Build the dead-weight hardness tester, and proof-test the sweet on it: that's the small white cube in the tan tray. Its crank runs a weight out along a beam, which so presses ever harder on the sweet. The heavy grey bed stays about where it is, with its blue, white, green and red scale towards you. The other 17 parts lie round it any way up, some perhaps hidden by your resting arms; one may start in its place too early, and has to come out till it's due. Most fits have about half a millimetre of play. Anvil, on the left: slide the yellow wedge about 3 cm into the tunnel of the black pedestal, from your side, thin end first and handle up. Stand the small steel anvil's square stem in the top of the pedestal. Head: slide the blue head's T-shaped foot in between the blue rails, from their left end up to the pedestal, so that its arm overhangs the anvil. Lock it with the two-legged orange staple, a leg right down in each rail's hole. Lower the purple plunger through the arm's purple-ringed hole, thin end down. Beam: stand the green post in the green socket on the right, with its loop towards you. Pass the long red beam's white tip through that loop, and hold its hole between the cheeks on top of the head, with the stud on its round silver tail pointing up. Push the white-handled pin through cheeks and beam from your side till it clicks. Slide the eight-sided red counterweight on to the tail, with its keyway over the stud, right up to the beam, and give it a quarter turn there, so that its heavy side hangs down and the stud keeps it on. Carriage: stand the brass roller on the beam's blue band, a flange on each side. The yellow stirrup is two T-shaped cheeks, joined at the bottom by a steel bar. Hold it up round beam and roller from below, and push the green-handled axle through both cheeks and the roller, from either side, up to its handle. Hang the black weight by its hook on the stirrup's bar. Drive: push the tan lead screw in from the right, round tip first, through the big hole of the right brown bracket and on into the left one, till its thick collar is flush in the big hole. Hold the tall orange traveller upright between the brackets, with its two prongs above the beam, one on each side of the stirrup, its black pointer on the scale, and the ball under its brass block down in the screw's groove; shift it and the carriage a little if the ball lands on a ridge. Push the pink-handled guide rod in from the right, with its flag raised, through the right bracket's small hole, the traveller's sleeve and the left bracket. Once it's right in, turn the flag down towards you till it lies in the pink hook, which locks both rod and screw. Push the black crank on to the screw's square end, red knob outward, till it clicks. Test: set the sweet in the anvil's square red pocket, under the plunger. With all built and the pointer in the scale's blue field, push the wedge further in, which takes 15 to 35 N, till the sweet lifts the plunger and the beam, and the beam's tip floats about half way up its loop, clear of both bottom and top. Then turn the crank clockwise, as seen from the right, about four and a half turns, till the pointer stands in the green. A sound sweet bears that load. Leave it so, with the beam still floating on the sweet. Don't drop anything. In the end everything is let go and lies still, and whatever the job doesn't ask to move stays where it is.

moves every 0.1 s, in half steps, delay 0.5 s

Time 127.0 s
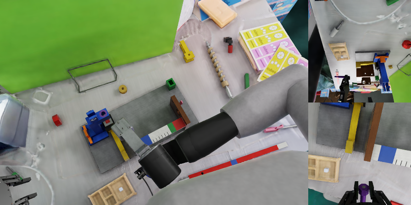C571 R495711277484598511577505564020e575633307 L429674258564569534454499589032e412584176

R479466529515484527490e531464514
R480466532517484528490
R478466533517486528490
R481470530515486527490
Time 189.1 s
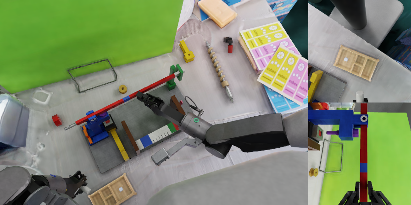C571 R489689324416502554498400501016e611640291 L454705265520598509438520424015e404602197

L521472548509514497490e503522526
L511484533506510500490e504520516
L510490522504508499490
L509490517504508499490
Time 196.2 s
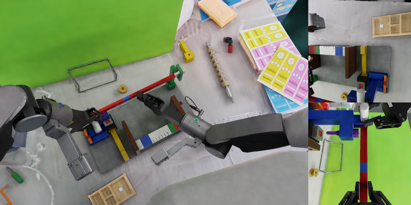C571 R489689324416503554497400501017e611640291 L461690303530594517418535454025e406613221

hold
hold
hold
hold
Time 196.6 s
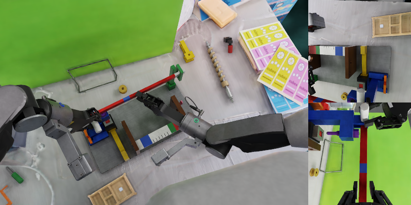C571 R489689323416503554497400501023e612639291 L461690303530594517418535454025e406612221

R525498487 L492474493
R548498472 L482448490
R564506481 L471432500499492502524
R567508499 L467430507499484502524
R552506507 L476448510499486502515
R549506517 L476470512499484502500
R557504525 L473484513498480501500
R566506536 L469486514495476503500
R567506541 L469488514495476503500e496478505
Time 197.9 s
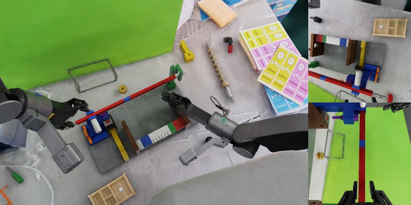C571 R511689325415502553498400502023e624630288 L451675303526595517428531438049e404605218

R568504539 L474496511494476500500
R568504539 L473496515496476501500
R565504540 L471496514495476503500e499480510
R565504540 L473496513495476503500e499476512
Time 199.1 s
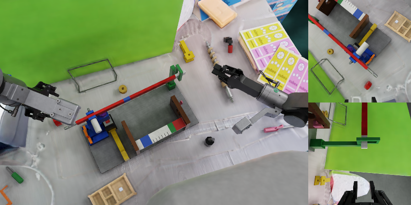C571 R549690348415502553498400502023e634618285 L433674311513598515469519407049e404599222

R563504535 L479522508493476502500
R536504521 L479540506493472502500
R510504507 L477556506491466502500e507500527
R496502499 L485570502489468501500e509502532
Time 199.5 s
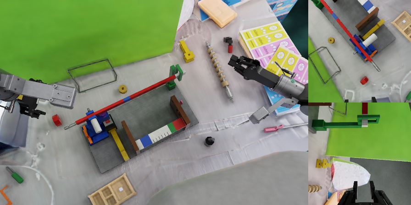C571 R563690355416502554498400502023e634618285 L428675313509599513486515402049e404598225

R499502498 L484570504491472503500
L491556502493478502500
L495560496494480500500
L496568499494478500500
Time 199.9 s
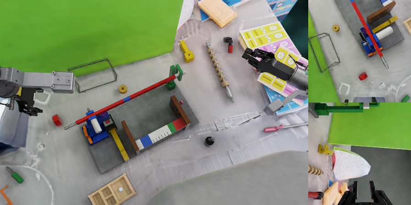C571 R571690360416503554498400501023e633619286 L423683315506599510507510401049e405599229

Re503508490 L497570495494478500500
Re503508488 L499546496496486501500
R504502499 L499538496496488501500
R504504499 L500536500496488501500
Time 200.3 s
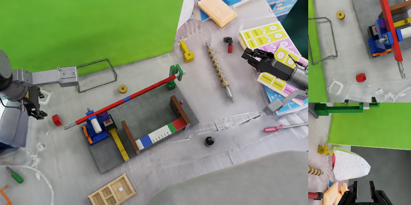C571 R571690360416503554498400501023e633619286 L421694317503600507524506403049e407602235

R504502501 L501536498496490499500
L500528500498490499500
L501522498498492499500e507504512
L502518499498494499500e507500512
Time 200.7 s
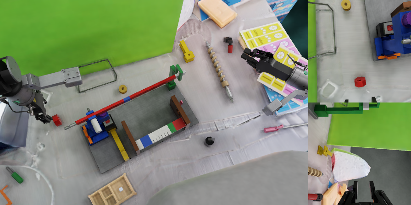C571 R570690360416502554498400501023e633620285 L420705316501600504536503407049e410607239

L496514499498496501500
L498512501498494501500
L500514500498494499500
Re503508490 L501516496
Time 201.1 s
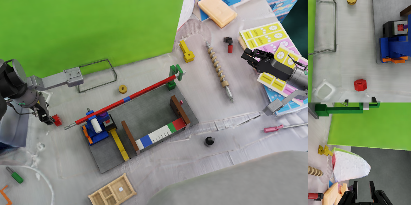C571 R570690360416503554498400501023e634620285 L420711316501600502542501409049e411609241

Re503508488 L501512498500496500500
L502504499
hold
hold
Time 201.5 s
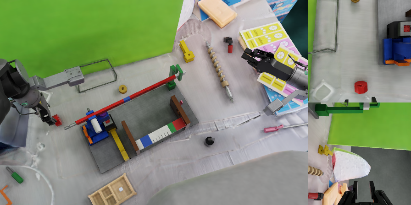C571 R571690360416503554498400501023e634620284 L419714316500600501545501411049e412610243

hold
hold
hold
hold
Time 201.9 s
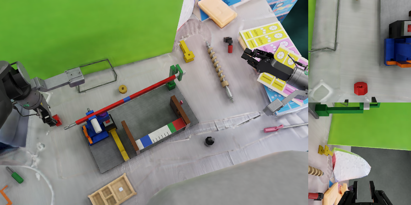C571 R570690360416503554498400501023e634621283 L419715316500600501546501411049e413611243

hold
L502526499
L502544499498500499500
L504548495
L502538499
L501532496
L502524499
L501518498498498501500
L500516500
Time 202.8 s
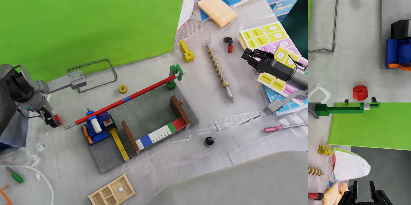C571 R570690360416503554498400501023e634621283 L420721316500600501546500411049e415614245

L500516500
L500516500
L502514501
L501514498
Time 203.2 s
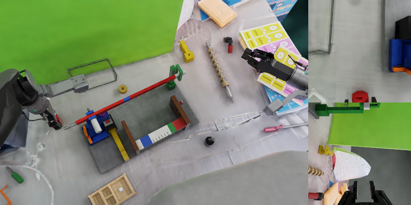C571 R571690360416503554498400501023e634621283 L420726316500600500547500412049e417617246

L501510498500502500460
L500504500500502500460
L500500500500500500463
L500500500500500500464
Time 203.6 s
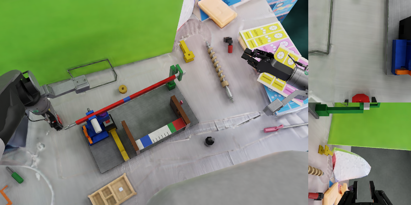C571 R571690360416503554498400501023e634621283 L420729316500600499548500412049e418618247

L500502500500500500464
L500502500500500500464
hold
hold
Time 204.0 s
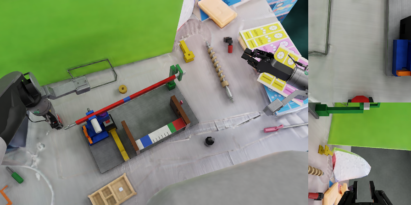C571 R571690360416503554497400501023e634621283 L420730316500600499547499412036e418619247

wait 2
L500478500
L500454500
L489430501509502505490
L482420499516502509490
L474406488524500511490
L471394485533500516490
L468396480535500517490
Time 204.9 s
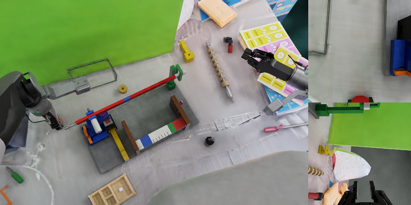C571 R571690360416503554497400501023e634621283 L420726315501600499548499412036e416616244

L471404477533502516490
L472418475534500518490e484480393
L475432472535500517490e493486396
L482458461533500516490
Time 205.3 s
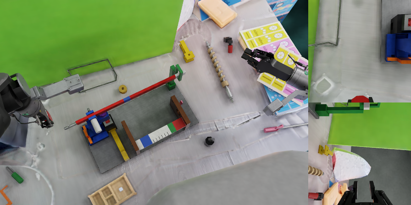C571 R571690360416503554497400501023e634621283 L415709313491598515547518413036e408608231

L480472461532500518490
L488486457530500517490
L490496455529500515490
L500506456529502515490
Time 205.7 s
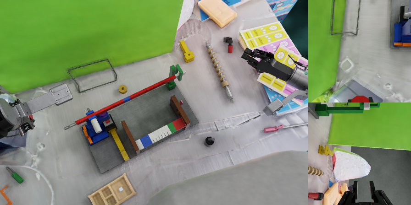C571 R571690360416503554497400501023e634621283 L409691309479589539542545421036e403602210

L503506461528500517490
L517510465527500514490
L523510471529500515490
L536514477528502517490
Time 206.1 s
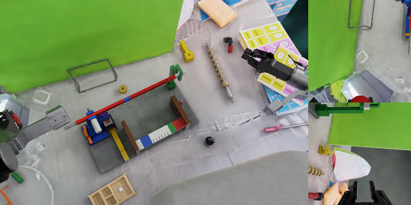C571 R571690360416503554497400501023e634621283 L405686302468573560535569436036e404599196

L543518481528502517490
L548518487529500515490
L547520489529500515490
L559518497528502517490
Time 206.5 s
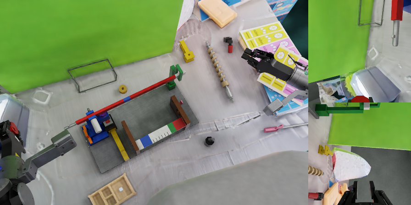C571 R571690360416503554497400501023e634621283 L406685297459551576525586456036e405601194

L568516503528502517490
L546510505517502507490e528568498
L535510508510500503490e528554483
L531504509511498505490
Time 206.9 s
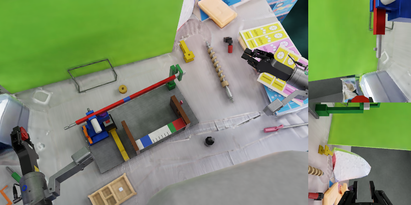C571 R571690360416503554497400501023e634621283 L414685295454525585513597478036e406612199

L540504514511500505490
L531502514509500505490
L526500512507500504490e525536487
L515500506e521526477
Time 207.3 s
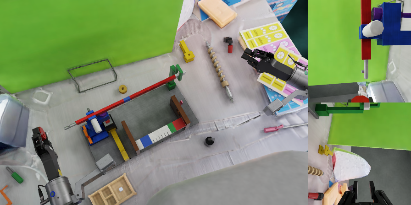C571 R571690360416503554497400501023e634621283 L423687296453509588504600492036e411626204

L506506500
L509504505
L512502510
L512502510e520520483
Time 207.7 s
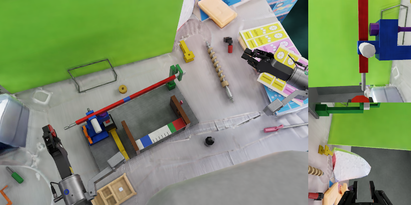C571 R571690360416503554497400501023e634621283 L431687299453501588500600499036e415633204

L512502508504500501490e523522478
L508506500
L506504502
L501496504
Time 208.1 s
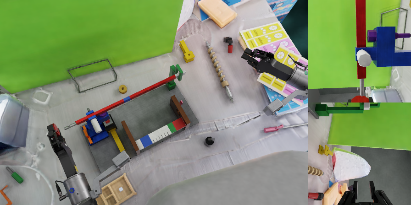C571 R571690360416503554497400501023e634621283 L432689299452502588501600498036e418637201

L499496502
L501496502
L501496502
L501496502
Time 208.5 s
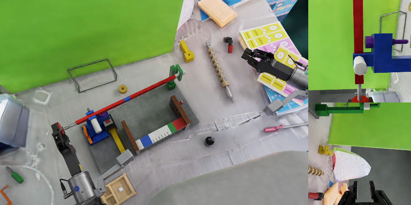C571 R571690360416503554497400501023e634621283 L434690300452501588501600499036e421640199

L501496502
L501496502
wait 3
L503498505499502502490
L507498506499504504490
L509500505
L507502504e513510483
L509502505e517514478
L504502499
L504502499
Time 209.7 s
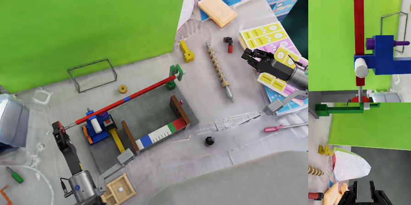C571 R571690360416503554497400501023e634621283 L435689301453500589499600500036e421640199

L504502501
hold
hold
hold
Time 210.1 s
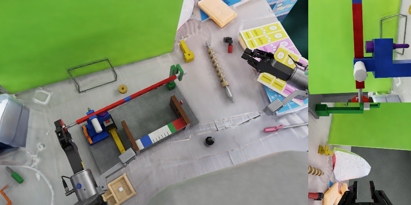C571 R571690360416503554497400501023e634621283 L436689301454500589498600499036e423642198

L506500502
L510500503
L512500503
L509500505e514512488
L509500505e515512484
L504502499
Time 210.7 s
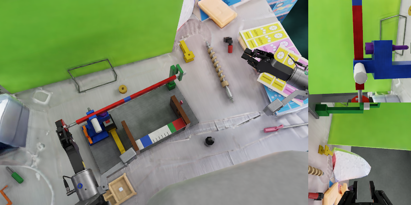C571 R571690360416503554497400501023e634621283 L437689302454500589498600499036e423642197

L504502499
hold
hold
hold
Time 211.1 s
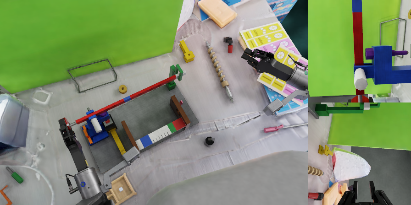C571 R571690360416503554497400501023e634621283 L439689303454500589498600499036e425644197

L504502501
L507502504
L511502505
L513500506
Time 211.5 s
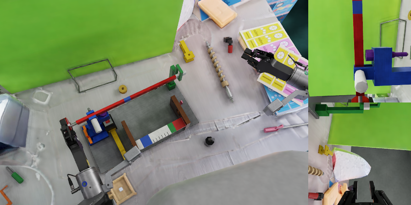C571 R571690360416503554497400501023e634621283 L439689303454500589499600499036e426645196

L511502505e513510491
L511502505e515510490
L508502502
L507502504
L507502504
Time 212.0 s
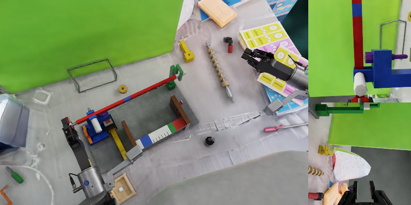C571 R571690360416503554497400501023e634621283 L441689304454500589498600499036e427646196

L507500504
L506500502
Le506504493
hold
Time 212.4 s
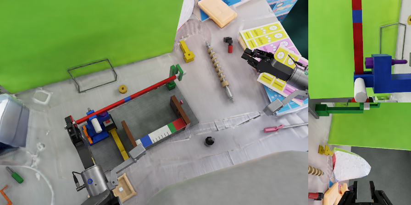C571 R571690360416503554497400501023e634621283 L443689305454500589498600500036e429647196

hold
hold
L500504500486500490490
L500504500472500483490
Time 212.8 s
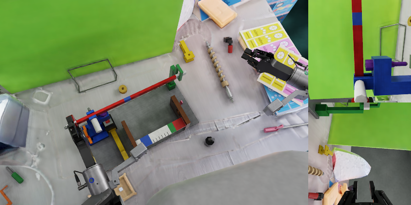C571 R571690360416503554497400501023e634621283 L444689305454500589498600499036e430648196

L498502499467502484490
L501502498467502484490
L501502498466502482490
L502502499466502482490
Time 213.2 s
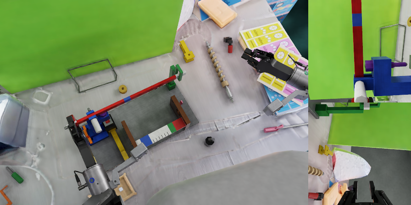C571 R571690360416503554497400501023e634621283 L444690305454505588501600495036e428646195

L501500498467500484490e469464520
L501500498467500484490e476470510
L499500498466500482490
L499500498466500482490
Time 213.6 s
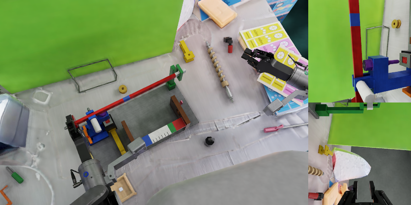C571 R571690360416503554497400501023e634621283 L444691305457533584514595471036e421640197

L499500498467498484490
L499500498467498484490e490490526
L502500499468500482490
L500500500466500482490
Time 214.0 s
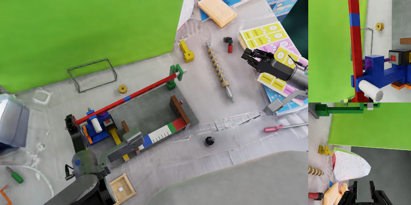C571 R571690360416503554497400501023e634621283 L444692304463558573525581448036e416634200

L498500499465500483490
L498500499467502484490
L498500499467502484490
L499500498467500484490
